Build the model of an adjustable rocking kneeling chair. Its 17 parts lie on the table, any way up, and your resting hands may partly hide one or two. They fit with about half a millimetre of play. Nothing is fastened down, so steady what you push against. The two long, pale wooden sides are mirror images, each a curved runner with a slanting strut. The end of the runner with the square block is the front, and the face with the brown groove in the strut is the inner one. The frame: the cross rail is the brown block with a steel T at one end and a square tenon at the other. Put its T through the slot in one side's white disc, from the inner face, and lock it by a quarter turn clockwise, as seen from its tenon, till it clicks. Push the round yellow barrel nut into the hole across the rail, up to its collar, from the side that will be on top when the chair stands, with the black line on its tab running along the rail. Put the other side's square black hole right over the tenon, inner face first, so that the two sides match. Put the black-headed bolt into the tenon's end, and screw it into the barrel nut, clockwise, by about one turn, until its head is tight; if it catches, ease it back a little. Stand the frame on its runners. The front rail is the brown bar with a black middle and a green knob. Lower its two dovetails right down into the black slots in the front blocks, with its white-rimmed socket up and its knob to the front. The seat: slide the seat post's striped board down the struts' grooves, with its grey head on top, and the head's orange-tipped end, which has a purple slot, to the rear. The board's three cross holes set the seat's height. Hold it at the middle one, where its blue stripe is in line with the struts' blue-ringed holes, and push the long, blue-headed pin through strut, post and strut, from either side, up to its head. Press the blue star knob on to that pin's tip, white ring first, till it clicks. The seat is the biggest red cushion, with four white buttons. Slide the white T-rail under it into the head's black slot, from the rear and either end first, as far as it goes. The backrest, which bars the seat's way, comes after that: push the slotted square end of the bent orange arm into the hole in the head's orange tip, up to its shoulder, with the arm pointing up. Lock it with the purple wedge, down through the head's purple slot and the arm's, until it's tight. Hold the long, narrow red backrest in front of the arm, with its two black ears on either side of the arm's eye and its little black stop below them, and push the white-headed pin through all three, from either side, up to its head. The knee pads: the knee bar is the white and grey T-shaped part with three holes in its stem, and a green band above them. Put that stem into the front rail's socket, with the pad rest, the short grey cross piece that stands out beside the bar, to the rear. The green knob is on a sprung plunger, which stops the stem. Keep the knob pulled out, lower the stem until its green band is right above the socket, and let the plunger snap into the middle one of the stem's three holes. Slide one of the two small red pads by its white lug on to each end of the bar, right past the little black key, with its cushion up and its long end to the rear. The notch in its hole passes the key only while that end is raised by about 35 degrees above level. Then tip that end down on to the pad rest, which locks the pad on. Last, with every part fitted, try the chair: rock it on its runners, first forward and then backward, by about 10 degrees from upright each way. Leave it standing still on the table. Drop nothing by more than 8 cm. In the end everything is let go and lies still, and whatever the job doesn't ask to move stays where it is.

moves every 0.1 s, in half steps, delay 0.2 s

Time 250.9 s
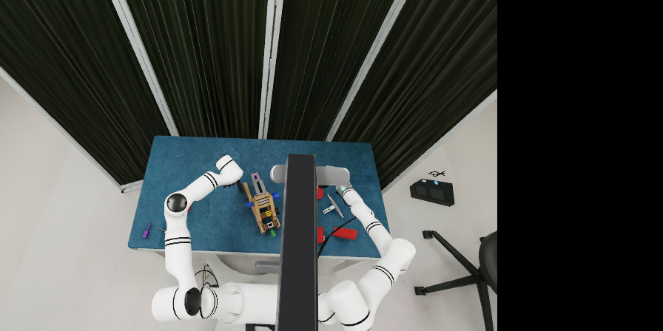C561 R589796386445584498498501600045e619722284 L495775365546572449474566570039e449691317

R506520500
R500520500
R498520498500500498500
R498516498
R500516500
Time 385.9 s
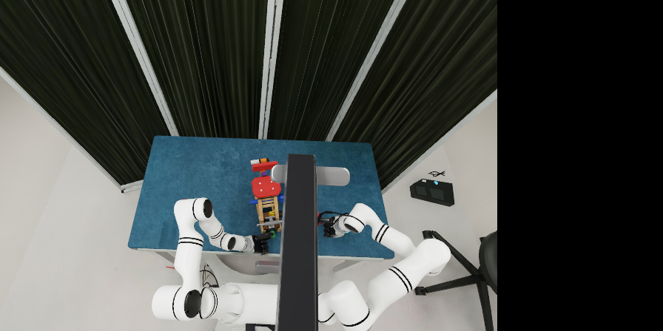C561 R573781336415538537546587517036e626693278 L531803323591501541500600496018e462700318

R475464529508490534490
R469478524510492536490
R464504506514494533490
R462520500520500531490
R459542484521500529490
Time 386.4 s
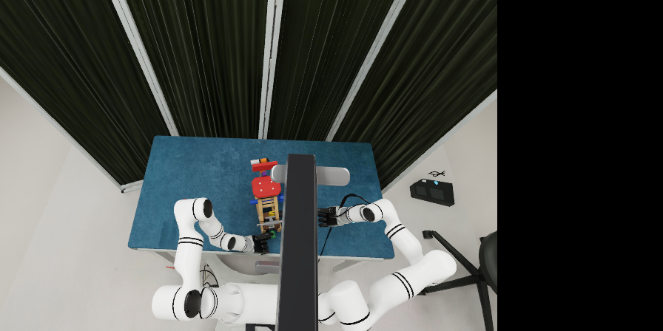C561 R566773343405509529517594529036e629702271 L531803323591501541500600496018e462700318

R459548480523502527490
R471538483515504519490
R475530487513504515490
R476528491515502513490
R477532487513504513490
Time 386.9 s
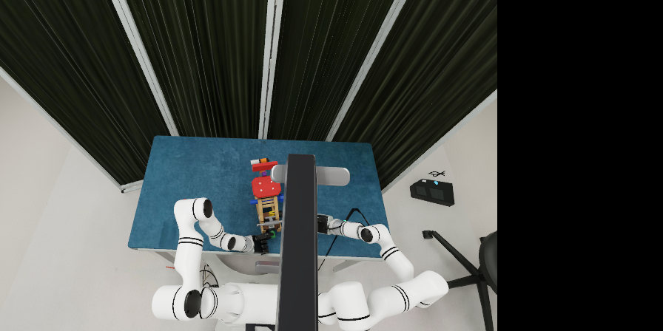C561 R558783339405486528500589545036e630720260 L531803323591501541500600496018e462700318

R484524493511504512490
R490516494506504510490
R488510497502502508490
R488506497502502504490
R486504497
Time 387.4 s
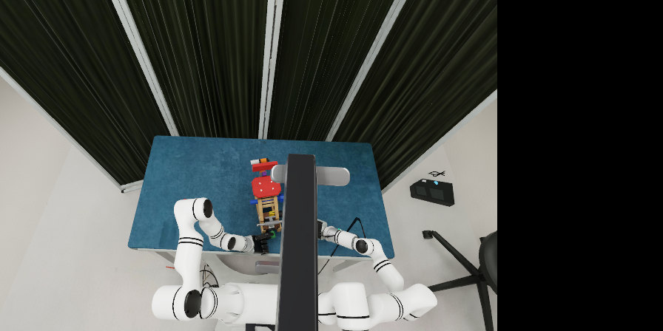C561 R554788337407476527493585552036e626730253 L531803323591501541500600496018e462700318

R486506495502500502490
R484504495504500504490
R488504497
R494504498
hold
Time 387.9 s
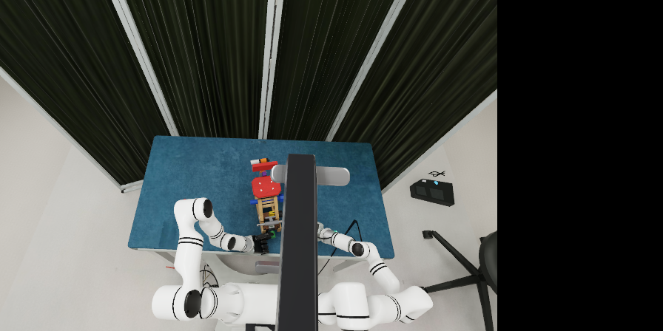C561 R551790336408474528492584554036e625733252 L531803323591501541500600496018e462700318

hold
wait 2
R496500500498498500490
R490498500494498500490
R488498501
R490498498
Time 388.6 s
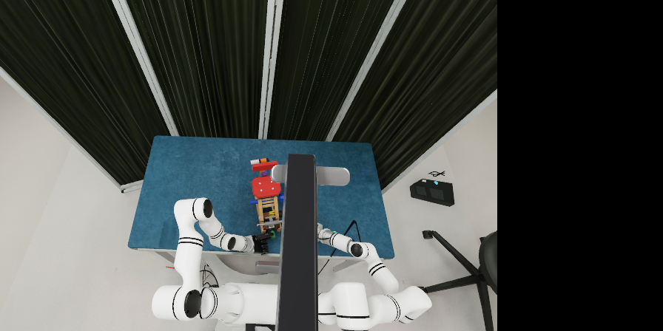C561 R549790336408473528491585552036e624733252 L531803323591501541500600496018e462700318

R490500498
R488498499
R488498499
R486498499
R484498499
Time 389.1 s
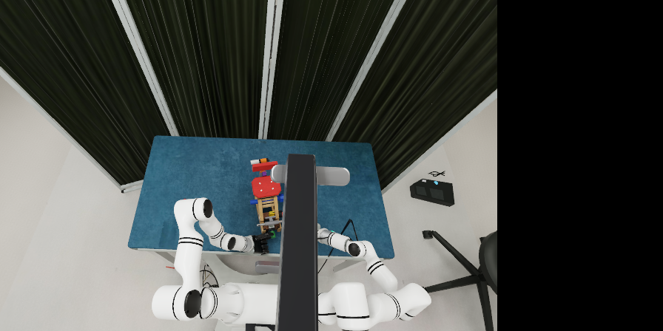C561 R547790336408474528492585551036e624733254 L531803323591501541500600496018e462700318

R482498497
R482498497
R482498497
R484498497
R484498497
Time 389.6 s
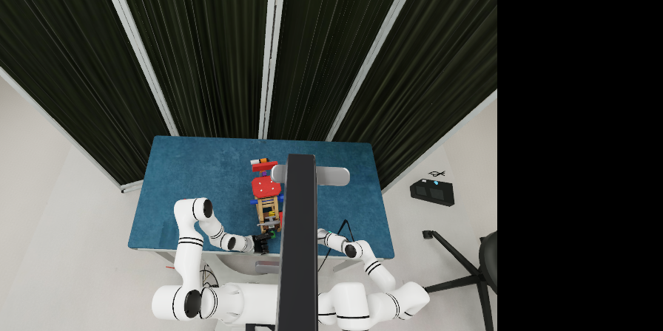C561 R544790335408474528492585551036e624734254 L531803323591501541500600496018e462700318

R484498497
R484498497
R486498497
R484498497
R486498499
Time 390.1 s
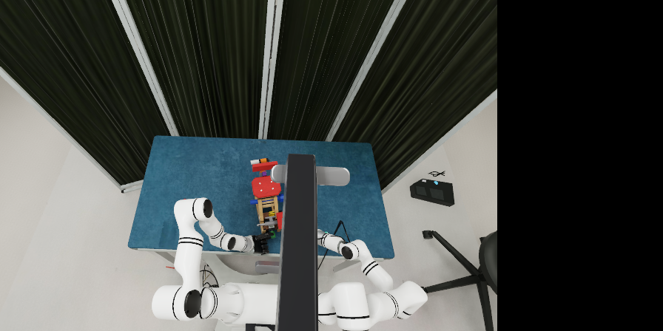C561 R541790335408474528492585552036e623735255 L531803323591501541500600496018e462700318

R488498499
R492498498
R494500498
R496498498
R496498498
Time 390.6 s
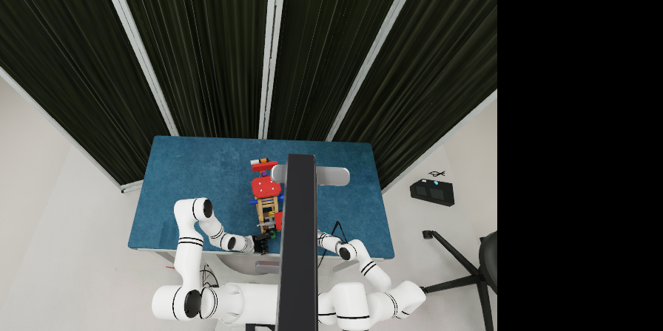C561 R539790335408474528492585552036e623735256 L530803323591502541500600496018e462700318

R496498498
R496500498
R496500498
R496498498
R496500498
R496500498
R496498498
R496498498484500499490
R496498500470500495490
R496496500466496492490
R496496500466496492490
R496498500466498492490
R496498500466498492490
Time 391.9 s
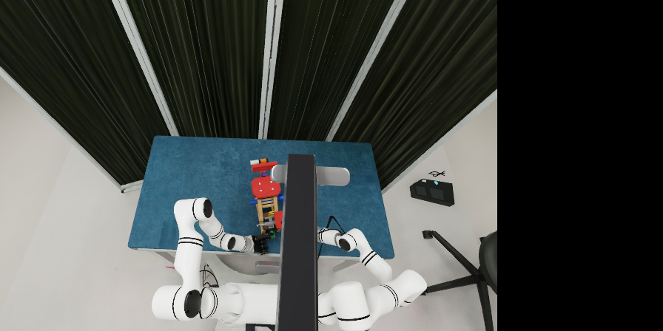C561 R539790335407485534495595530036e623730266 L530803323591502541500600495018e462700318

R496498500464498494490
R496496500464498494490
R496496500464498494490
R496498500464498494490
R496498500464500494490
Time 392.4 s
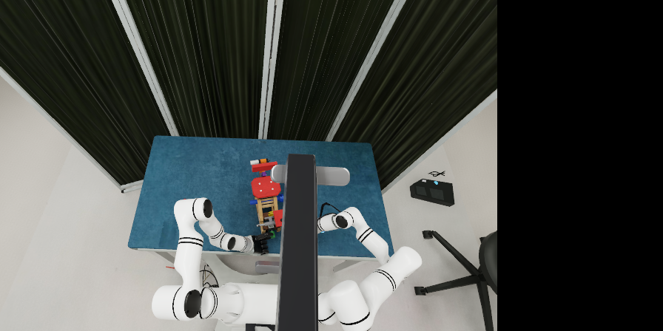C561 R539790336407501536501600499036e619723283 L530803323591502541500600495018e462700318

R496498500464500492490
R496498500464498492490
R494496500464498494490
R494498498478500497490
R494498498492500500490
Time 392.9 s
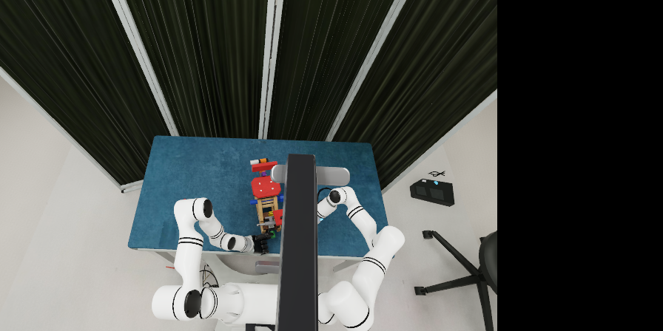C561 R539789337407519533508594466036e609718296 L530803323591501541500600496018e462700318

R496498498
R496498498
R496498498
R496498498
R496498498
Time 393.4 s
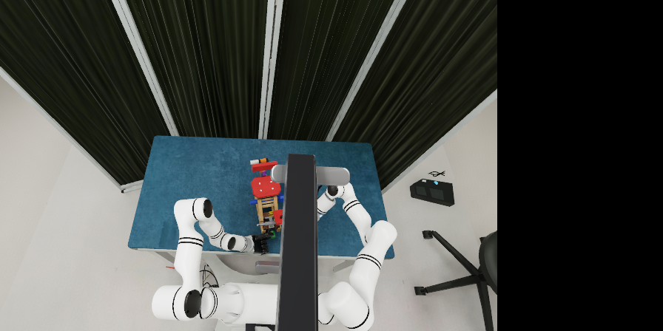C561 R539789336408520532508593464036e605718299 L530803323591502541500600496018e462700318

R496498498
hold
L500500500500500500534
L500500500500500500534
L500500500500500500521
L498502502500498500506
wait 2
L498502498
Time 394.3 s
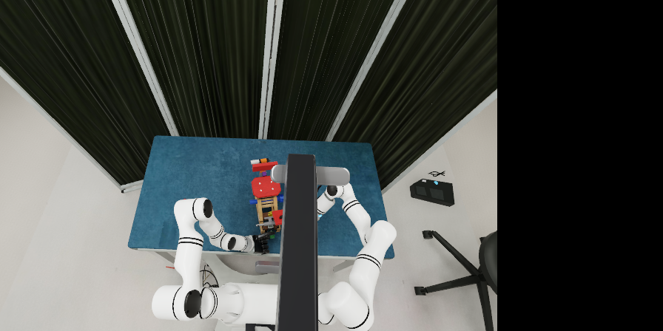C561 R538789336407520532507593464036e605718299 L531803324591501541501600496039e462700318

L498502498
hold
L498502498
L498502498
L475502487
L453502478
L441494471
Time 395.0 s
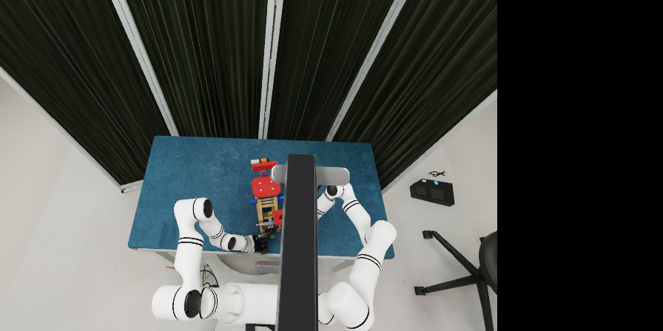C561 R538789336407520532507593464036e605718299 L530802323591500541501600496039e460700318

L443482473
L439472471500502502510
L435464473500502506510
L432470491503506512506e478442495
L428480507503508516500
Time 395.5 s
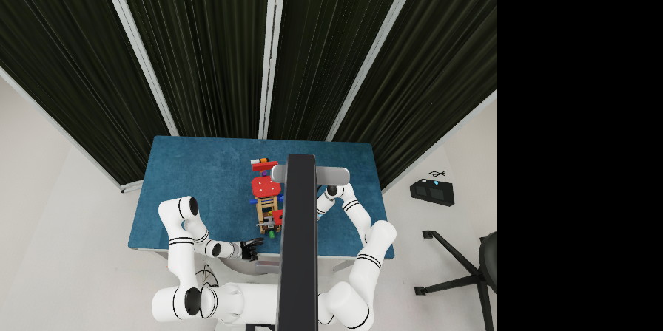C561 R538789336407520532507593464036e605718299 L513797314592504539498600495045e450694317

L433484515503510516500
L432488511501510516500
L431488513501512518500
L427488514501512518500
L427488518501512518500
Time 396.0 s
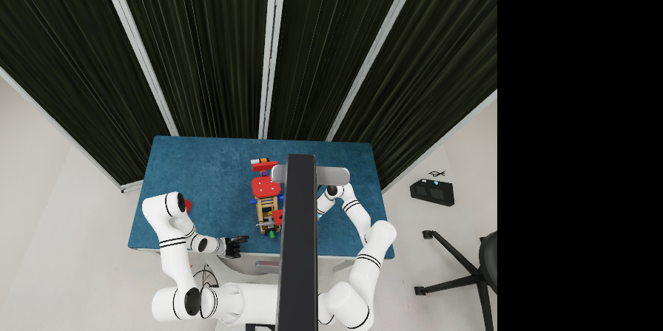C561 R538789336407520532507593464036e605718299 L498793317594515532485599498045e443682314

L425490518501512520500e473454475
L425488516501512520500e475460473
L425488516501512520500
L427488516501510518500
L429488515501510518500
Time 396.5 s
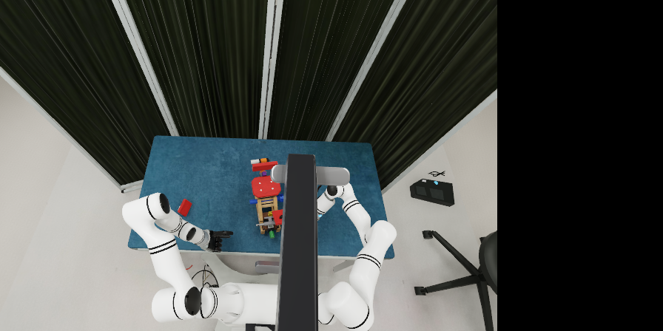C561 R538789336407520532507593464036e605718299 L478790321593532520467594502045e435670307

L427488516501510518500
L427488516501510518500e460484468
L427488516501510518500e463488470
L425488514501514520500
L427488516501510520500
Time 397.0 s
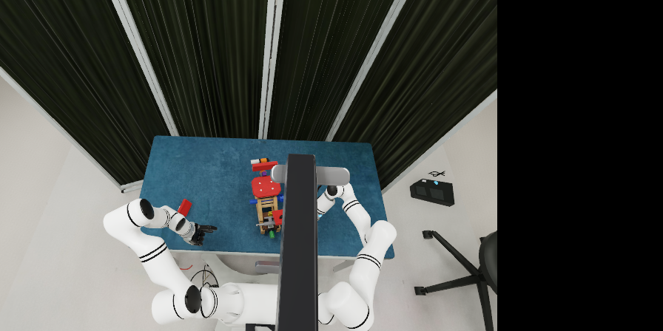C561 R538789336407520532507593464036e605718299 L460787325588546511453588508045e428665300

L427488516501510518500
L427488516501510518500
L427488516501508520500
L429488513501510520500
L427494520499512520500e488504495
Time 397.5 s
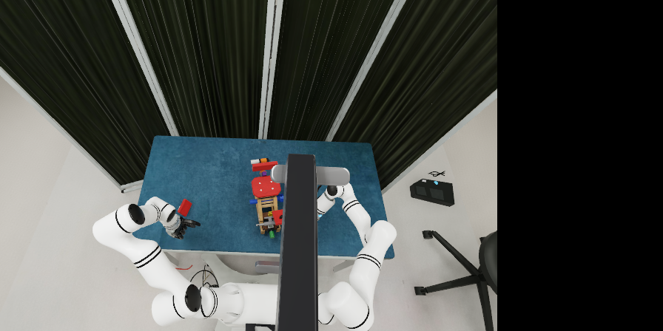C561 R538789336407520532507593464036e605718299 L442784330580560504441579514045e425663297

L429500527499512520500e488514503
L443504523499510516500
L453514528497510516500
L454524540497510518500
L464522538499510516500
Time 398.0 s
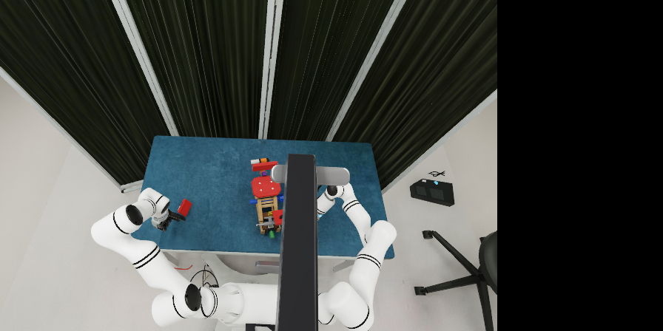C561 R538789336407520532507593464036e605718299 L428784336571571496431570519045e425666298

L472530537497508514500
L476538545495508516500
L480542549495508516500
L482542545495510514500
L482538541495508512500
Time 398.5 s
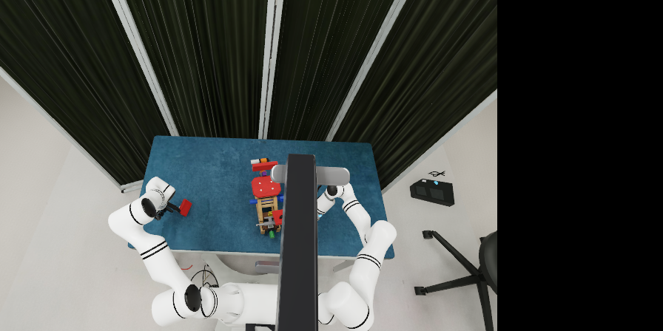C561 R538789336407520532507593464036e605718299 L420793350558581489423559525045e430678307

L488532533494504510500
L491528522496502508500
L495522516498502506500
L500520508
L504520502498502502500
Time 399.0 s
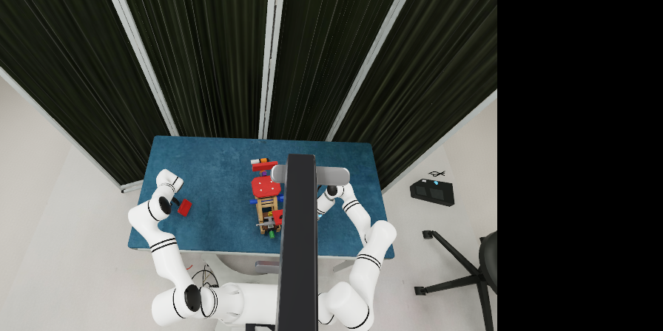C561 R538789336407520532507593464036e605718299 L417799358551584485420554527045e434689313

L504518498
L502516498
L500514500
L500516500498500502500
L502516500
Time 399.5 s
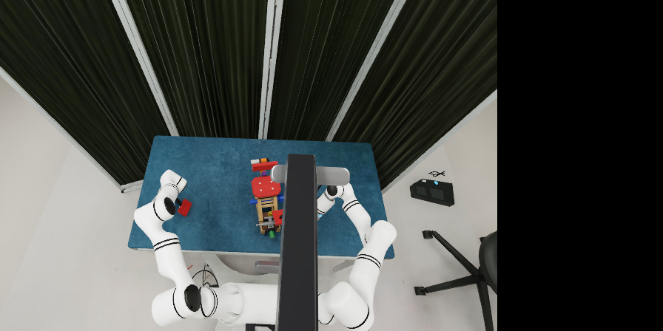C561 R538789336407520532507593464036e605718299 L418803359550585484420553528045e436694314

L502510498
L498504496
L498500496
L498500498
hold
